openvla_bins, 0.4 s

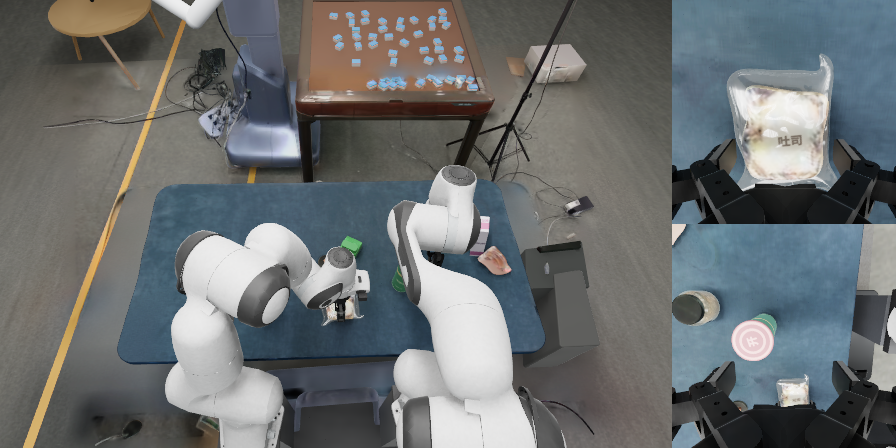R 250 77 1066, 0 54 84, 4 84 -54, 85. L 11 267 1285, 0 55 84, 7 83 -55, 85. Camera 1263, 0 -54 -84

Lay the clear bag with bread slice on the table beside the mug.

128 128 128 128 128 128 255 128 136 141 129 128 128 225
